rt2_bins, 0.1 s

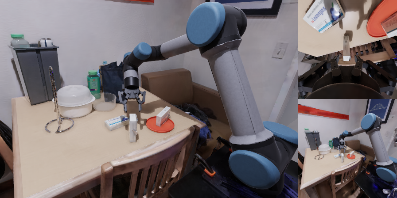R 526 208 136, -60 37 -71, -52 -85 0, 56. Camera -61 643 526, 67 -61 -41, -65 -76 6

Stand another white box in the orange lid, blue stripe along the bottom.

0 122 132 121 128 128 127 87
